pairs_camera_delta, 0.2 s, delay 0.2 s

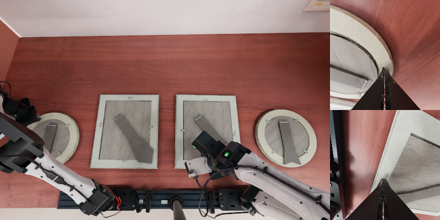R 168 203 729, -1 32 95, -28 -91 31, 0. L -533 36 801, 1 34 94, -43 -85 31, 0. Camera 795, -2 -34 -94

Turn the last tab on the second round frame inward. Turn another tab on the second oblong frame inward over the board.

R: position x=+7 y=+10 z=+11 rotation rx=-2.9 ry=+10.4 rz=+17.2 | L: position x=+6 y=+15 z=+19 rotation rx=-1.8 ry=+8.9 rz=+17.5
